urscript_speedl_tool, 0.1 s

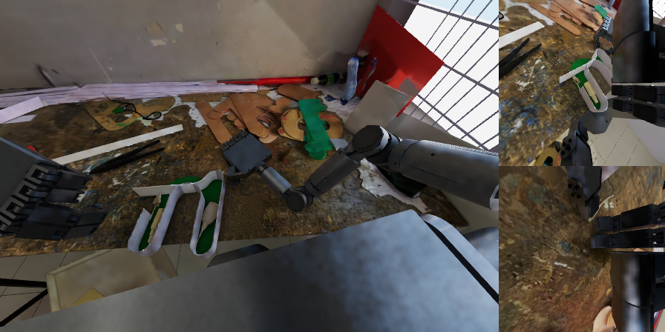R -60 559 406, -7 99 12, -7 11 -99, 17, tips -109 -57 137, -105 -73 134, -81 -89 135, -51 -80 42, -35 -101 41. L -405 371 149, 3 95 30, 97 -10 23, 78, tips -109 43 150, -142 126 148, -119 145 148, -47 84 39, -29 104 41. Base. Head -14 52. Camera 568, 0 79 61, 100 0 0

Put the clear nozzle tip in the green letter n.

speedl(in_tool([0.003, -0.004, 0.007, 0.00, 0.00, 0.00]), a=5) # right
rq_move(232) # right
set_thumb([0.000, 0.000, 0.000]) # right
set_index([0.000, 0.000, 0.000]) # right
set_middle([0.000, 0.000, 0.000]) # right
set_ring([0.000, 0.000, 0.000]) # right
set_little([0.000, 0.000, 0.000]) # right
speedl(in_tool([0.000, 0.000, 0.000, 0.00, 0.00, 0.00]), a=5) # left
rq_move(138) # left
set_thumb([0.000, 0.000, 0.000]) # left
set_index([0.000, 0.000, 0.000]) # left
set_middle([0.000, 0.000, 0.000]) # left
set_ring([0.000, 0.000, 0.000]) # left
set_little([0.000, 0.000, 0.000]) # left
set_base([0.000, 0.000, 0.00])
set_head([0.00, 0.00])
